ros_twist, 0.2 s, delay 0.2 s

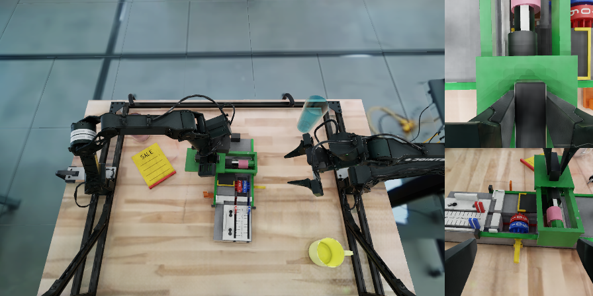R 5 -197 194, -1 85 -53, 100 2 0, 81. L 76 42 116, -2 -30 -95, -100 5 0, 22. Camera -262 10 937, 42 0 -91, 0 -100 -1

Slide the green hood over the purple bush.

right_twist: {linear: {x: 0.000, y: 0.000, z: 0.000}, angular: {x: 0.00, y: 0.00, z: 0.00}}
right_gripper: {position: 0.081}
left_twist: {linear: {x: 0.000, y: -0.018, z: 0.000}, angular: {x: 0.00, y: 0.00, z: 0.00}}
left_gripper: {position: 0.000}
